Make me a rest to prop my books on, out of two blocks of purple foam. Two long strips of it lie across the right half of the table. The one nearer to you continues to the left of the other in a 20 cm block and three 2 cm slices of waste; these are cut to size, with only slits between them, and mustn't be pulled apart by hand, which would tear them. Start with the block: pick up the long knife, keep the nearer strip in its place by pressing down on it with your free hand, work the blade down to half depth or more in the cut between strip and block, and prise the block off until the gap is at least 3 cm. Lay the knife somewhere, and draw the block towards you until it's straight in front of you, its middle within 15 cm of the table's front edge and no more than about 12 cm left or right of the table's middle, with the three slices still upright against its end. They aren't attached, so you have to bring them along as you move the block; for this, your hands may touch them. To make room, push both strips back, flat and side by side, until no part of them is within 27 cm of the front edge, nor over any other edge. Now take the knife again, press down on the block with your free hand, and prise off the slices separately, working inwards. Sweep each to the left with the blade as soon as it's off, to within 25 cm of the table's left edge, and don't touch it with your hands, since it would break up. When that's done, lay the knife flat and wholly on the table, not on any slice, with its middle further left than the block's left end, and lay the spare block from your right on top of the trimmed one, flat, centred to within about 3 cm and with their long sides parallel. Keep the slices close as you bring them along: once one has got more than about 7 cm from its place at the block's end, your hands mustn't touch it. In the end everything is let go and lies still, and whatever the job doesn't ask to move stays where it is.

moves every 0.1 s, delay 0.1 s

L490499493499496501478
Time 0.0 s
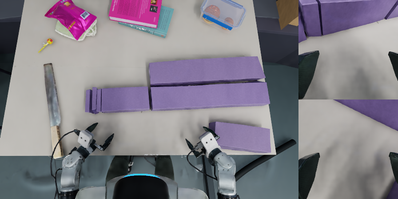C576 R554700266458562566583497556084e566669190 L460704271558536573582478447084e438679191

L480497486498491503478
L469494481498487504488
L466490481499486505500
L468490483499487504500
L468490483499487505500
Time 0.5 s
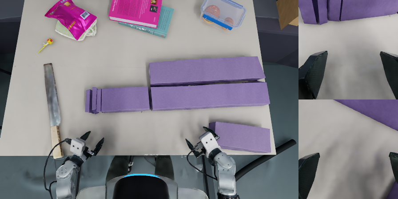C576 R554700266458562566583497556084e566669190 L450704264544542579590479461063e441675183

L466490481499486505500
L468491482499487505500
L465493485499486505500
L462495487498484506500
L467497489498486505500
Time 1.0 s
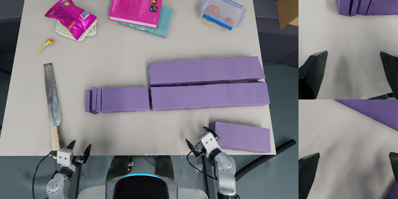C576 R554700266458562566583497556084e566669190 L436701257525547585597485480063e444669177

L464500492497485505500
L461503495496484505500
L466504497496486504500
L469503498497488504500
L471503497497489504500
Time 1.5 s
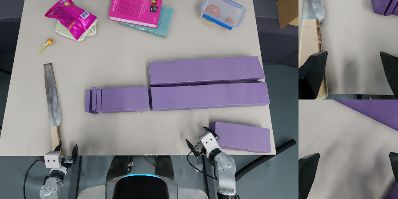C576 R554700266458562566583497556084e566669190 L423702255504551586600491501063e444669176

L471502497497489504500
L475502497497490503500
L482500498498493502500
L485500498498494502500
L486500498499495502500
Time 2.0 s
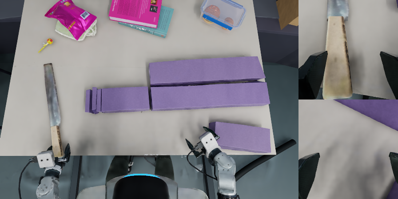C576 R554700266458562566583497556084e566669190 L414703254492554584599495513063e443670178

L486500498499495502500
L486500498499495502500
L486499498499495503500
L486499498499496502500
L488499498499497502500
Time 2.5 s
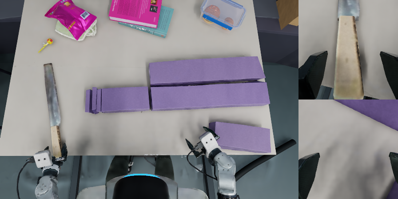C576 R554700266458562566583497556084e566669190 L410704254486555582598496519063e442671179

L491499498499498502500
L494498499
L495498499
L496498499
L496497499
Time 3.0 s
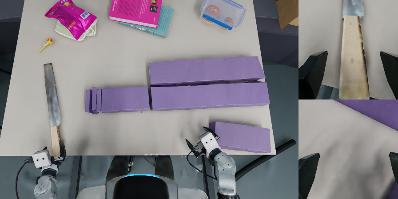C576 R554700266458562566583497556084e566669190 L409704254484555582598497521063e442671179

L496498499
L497499499
hold
hold
hold
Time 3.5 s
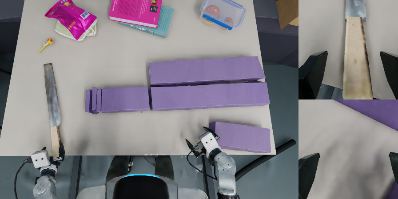C576 R554700266458562566583497556084e566669190 L408704254483555582598498521063e441671180

hold
L500505507
L500509513
L501512516
L501512512
L501511509
L501509508
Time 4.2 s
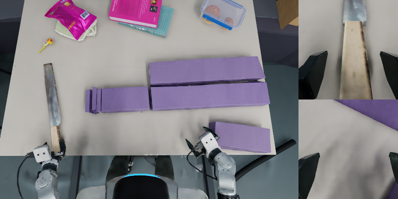C576 R554700266458562566583497556084e566669190 L407706259483555582598498521063e440674183

L501508507
L500507507
L500506508
L500506508
L501504506
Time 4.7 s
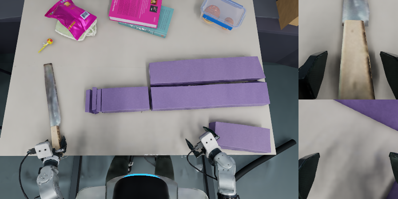C576 R554700266458562566583497556084e566669190 L407709262483555582598498522063e439676186

L502502503
L502500503
L502500503
L502500503
L502500502
L502500502
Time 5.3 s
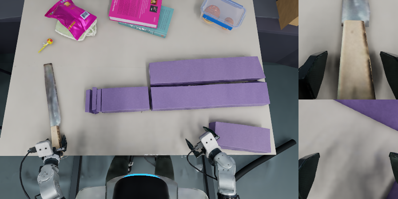C576 R554700266458562566583497556084e566669190 L407710263483556581598498522063e438676187

hold
hold
hold
hold
R496493501501499504482 L500500500500500500460
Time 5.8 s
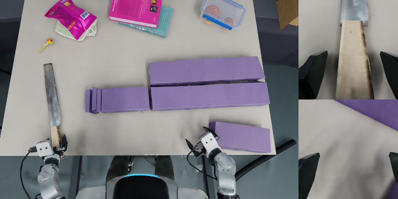C576 R554700266458562566583497556084e566669190 L407710263483556581598498521063e438676187

R491485503502497509482 L500500500500500500460
R484477505503496514489 L500500500500500500460
R480472506504495517500 L500500500500500500467
R473475508504495519500 L500500500500500500467
R468478510504494520500 L500500500500500500467
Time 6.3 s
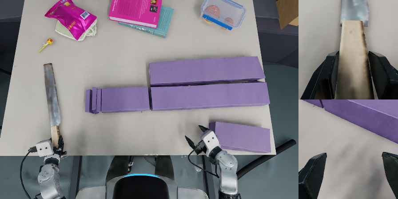C576 R549693268446552566580507560066e566670193 L407710263483556581598498521034e438676187

R464481511504494520500 L500490500504499504490
R463483510503494519500 L499480500508499509490
R463484510503494519500 L503469504513501514490
R462484510503493519500 L505462508516503518490
R463485510503493519500 L516463514517506518490
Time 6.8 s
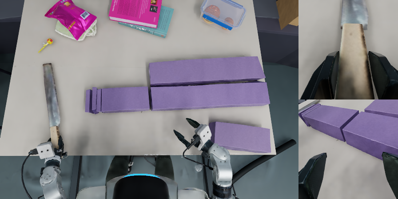C576 R534685274429529565571522567066e564677199 L408705263478548585597505522034e442677185

R465486509502494518500 L527468519517509517490
R475491505501496513500 L524478517513508512490
R477492504496500510500 L525479517513508511490
R477492504491503508500 L528477519514509512490
R478491502492502506500 L525480516512508510490
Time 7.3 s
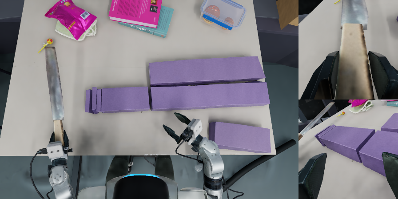C576 R523680279424513563563535569066e559682206 L416696269480527594597521515034e447679183

R478492500490503506500 L528478517513509510490
R477492501489506506500 L530477518514509511490
R479492500491504505500 L527480515512508509490
R478493499490504504500e491505516 L528480516512509510490
R477493501488505505500e489505519 L530480517513509511490
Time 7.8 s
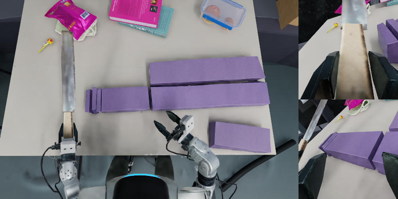C576 R515677281429516569566549557066e554686212 L426688276489509599594534508034e449682186

R477492499490503505500 L527482515512508509490
R476493497489502505500 L530483513513508509490
R475493498488504505500 L533484513514509509490
R476492498490502506500 L530485512512508508490
R477492498490503506500 L535488510512509508490
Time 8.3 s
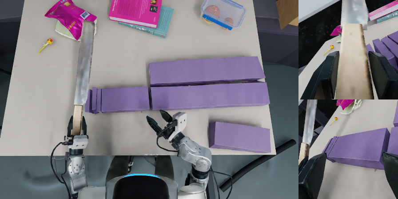C576 R508674282436523573568561541066e549688219 L437682282500492600588547503034e450685190

R477492499489504505500 L539491508512508509490
R477491499490503505500 L539491507512509508490
R476492499490503505500 L541491507513510508490
R476492499489504506500 L543491508514510508490
R477492499490504505500 L540492507512509507490
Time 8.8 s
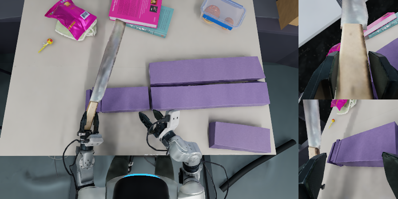C576 R501671284441530575567571524066e543689226 L451680286513478597580560502034e452688195

R480494498492503504500 L542491506512510508490
R482495499493502503500e488497512 L543491507513510508490
R484495499494502502500e492497511 L541491506513509507490
R488497499497500501500 L539492505512509506490
R492498497 L536492504511508506490
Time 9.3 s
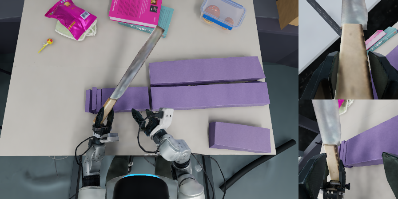C576 R495669284445535576563577510066e536688231 L466678290529467590570571503034e453691202

R494498497 L535492504510509505490
R494498497 L531492503509508503490
R494498497 L521493501506505500490
R494498497e506498504 L517493500505504500490
R495498498e507498504 L517492500505504500490
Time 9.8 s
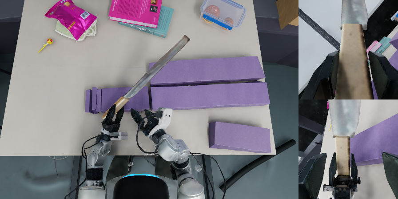C576 R494669284445536575563577509066e536688231 L476677292539462584563577505034e454692207

R496497499 L517491501506505499490
R497497499 L517491500506505499490
L516491500505505499490
L515491500505504499490
L515491500505504499490
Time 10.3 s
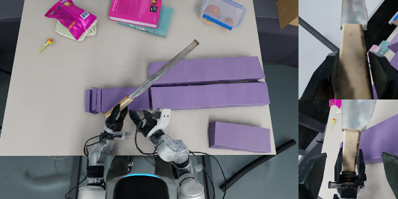C576 R493668284444535575563577511066e538688232 L480677293544460581560580507034e454692210

L513491500505504498490
Re506498502 L511492499504503497490
Re506498502 L508491498503503496490
L507492498502503496490
L506491498502502496490
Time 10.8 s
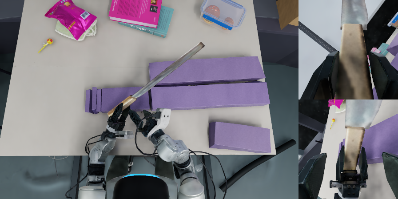C576 R493669284444536575563577511066e539687232 L482677293546460579558581507034e454693211

L506491498503502496490
L504492499503502497490
L503494499502501498490
L501497500
L500500500
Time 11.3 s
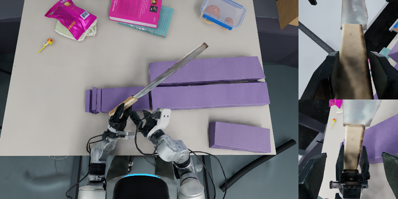C576 R493668284444535575563577511066e539687233 L484675293546456577561579508034e454693212

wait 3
R496504509500498499500
R492507517500496499500
R491510520499496498500
R493510518499497498500
R495508515499497498500
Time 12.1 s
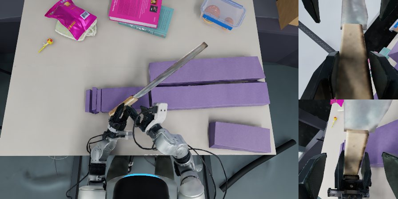C576 R490670288440535572563577514066e539686235 L484675293546457577561579508034e454693212

R496507512
R498504508
R498503506
R497502506
R496503507
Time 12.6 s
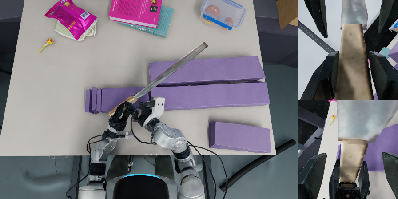C576 R489672292440537571564576515066e539685238 L484675293546457577561579508034e454693212

R495504507
R495503506e491501500
R497502503e492501499
R499500502
R501500502
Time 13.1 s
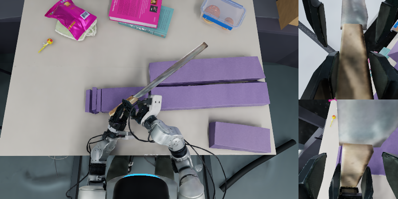C576 R486673294439537570563576515066e537685238 L484675293546457577561579508034e454693212

hold
hold
R501499501501500500460
R501499500500500500460
R500499500500500500460
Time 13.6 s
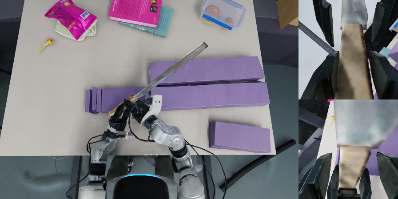C576 R487673295440537571564575515043e537685238 L484675293546457577561579508034e454693212

R500500500500500500468
R501500500500500500471
R501501500500500500471
R501500500500500500471
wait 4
L500500500500500500529
L500500500500500500529
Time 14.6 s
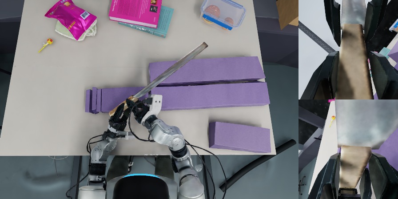C576 R487673295440537571564575515031e537685238 L484675293546456577561579508035e454693212

L500500500500500500524
L500502501499500500506
R498500499 L500502501
L500502501
L500502501
L498505486
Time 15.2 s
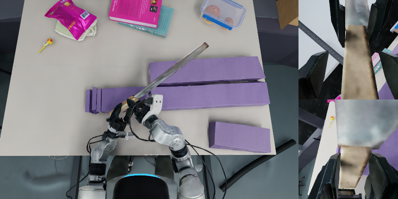C576 R487674295440537571564575515031e537685238 L484674292546456577561578509061e454692211

L496508472
L496507460
L500501471
L495497485497502499500
L488495495491502496500
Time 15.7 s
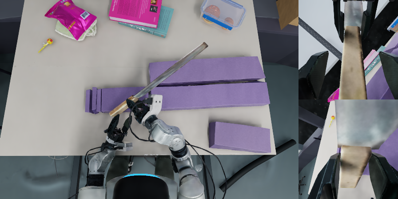C576 R487674295440537571564575515031e537685238 L482677282545457578562578507061e454690201

L478495497484502492500
L472494498481501490500
Re494501499 L469493499480501490500
Re493501498 L469493499479501489500
R502500498502496500490 L469493499479501489500
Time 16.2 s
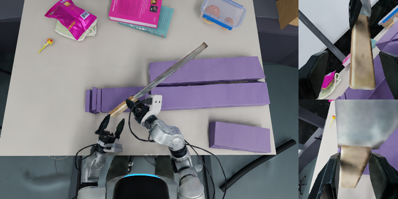C576 R486673294438536570563576516031e538685238 L472676281544475586571568484061e448686195

R505501496504493499490 L469494498479501489500
R503500491506486501490 L469494498479501490500
R501498488507481502490 L469494498479501490500
R501498486508480502490 L474496499480503490500
R502498486508480503490 L479498499480504489500
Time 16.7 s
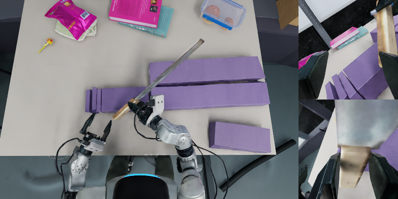C576 R488674292429532563561573532031e542684237 L461674280545494589579550464061e440681191

R502497486508480503490 L486502500482506488500
R504498487508480502490 L491504500483507487500
R504498488507480503490e509495503 L493506501483507486500
R504497488506481504490e506495505 L492506502483507486500
R504498488501481506490 L492505502483507486500
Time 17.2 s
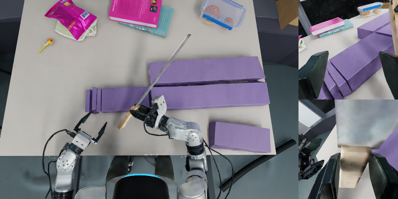C576 R489674286412524541544570556031e550682238 L459676280556508583580521444061e432676194

R504501488497481506490 L492505502484507487500
R503501487495481507490 L492505502484507487500
R503501487494481508490 L492505502484507486500
R503501486494481508490 L492505502484507486500
R503501487494481508490 L492504503484507486500
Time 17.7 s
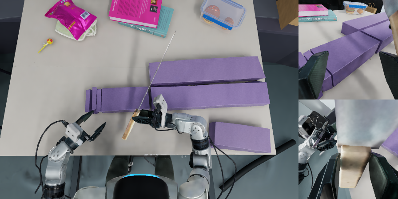C576 R490675279402515509517576562031e554678241 L459679280570513570571484432061e426673201

R503500487494481508490 L492504503484507487500
R503500487494482508490 L492504502484508487500
R502499490495485507490 L493505502484508486500
R502499492496487506490 L492504502484507486500
R501497497498493504490 L492504502484507486500
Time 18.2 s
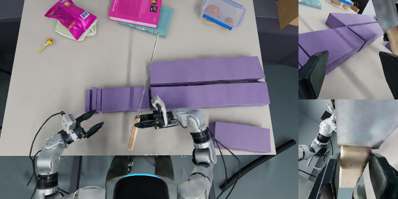C576 R491677273401506484496582557031e555674244 L458680280581512557556457429061e423671208

R502497501499498503490 L492504502484507486500
R501494503 L496503501484507486500
R501494503 L500503498484507486500
R501494503 L512500490488506488500
R501494503 L522497485492505490500
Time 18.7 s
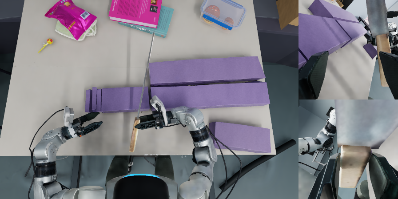C576 R491677272402504479492583555031e555673245 L460682279590505544535430437061e422671215

R501494503 L530493481496504491500
R500495502 L533492481496504491500
R500497501 L531493481497503492500
L527494484497503493500
L521495487498502495500
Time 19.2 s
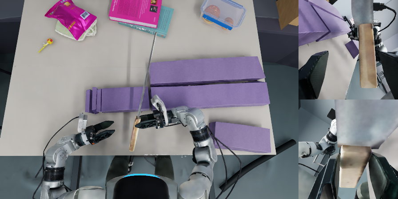C576 R491676273402503480491583555031e555673245 L474681270593495537518420442061e425675211

L516496490498502496500
L512497492498501497500
L510498494498501498500
L507499495499501498500
L506499496
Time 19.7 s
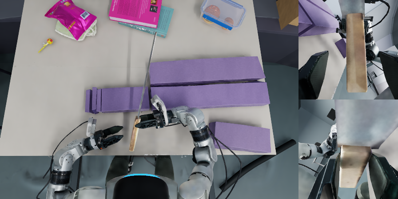C576 R491676273402503480491583556031e555673245 L482680265594490533511417444061e427678208

L504500496499500499500
L504500497
L504499497499500499500
L503499498
hold
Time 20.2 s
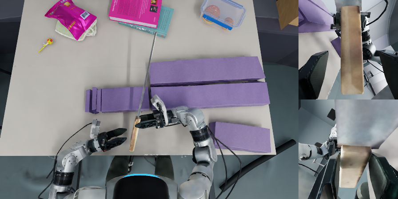C576 R491676273402503480491583556031e555673245 L485679263594488532507417445061e429679207

hold
L497500501
L497500501
L497500501
L498500501
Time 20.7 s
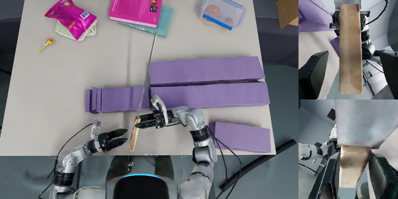C576 R491676273402503480491583556031e555673245 L485679263594487532507416446061e429679207

hold
hold
hold
L507501504499500499500
L513501506498500498500
L517500507498500497500
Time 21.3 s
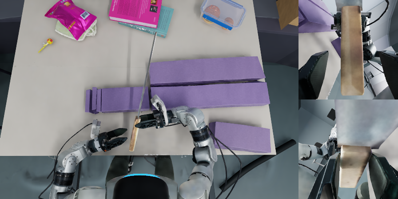C576 R491676273402503480491583556031e555673245 L486679264594488533508416446061e429679207

L515501505497501497500
L512501504498501497500
L508501503
L507500502
L508500503
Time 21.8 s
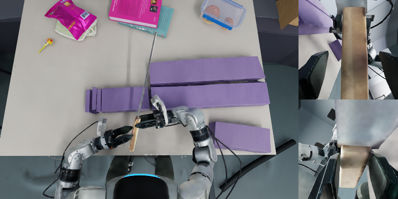C576 R491676273402503480491583556031e555673245 L491679266593486533505415448061e432682210

L510499503
L510498502
L508498502
L506497500
L504498500
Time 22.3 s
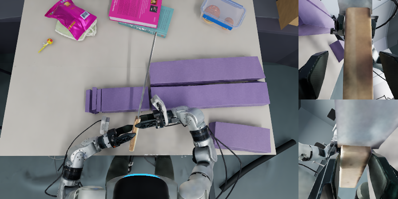C576 R491676273402503480491583556031e555673245 L493680267593486533506415448061e433683211

L503498499
L503498499
L503498499
L502498500
L502498500
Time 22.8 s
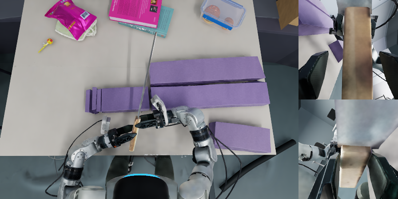C576 R491676273402503480491583556031e555673245 L494679267593486533505415448061e433684212

hold
hold
hold
L500500500500500500460
L500500500500500500460
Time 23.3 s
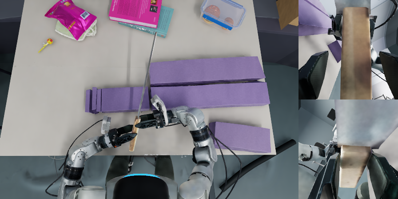C576 R491676273402503480491583556031e555673245 L494679267594485532505415448054e434684212

L500500500500500500460
L500501500500500501467
L500501500500500501467
L500501500500500501467
hold
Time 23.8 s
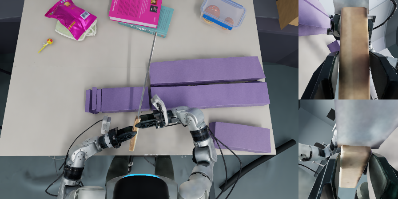C576 R491676273402503481491583556031e555673245 L494679267594485532504415448034e434684212

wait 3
R500500500500499500536
R500499500500499500536
R500501500500500499529
R500505502500502498509 L499497499
R500505501 L500497499
R501503500
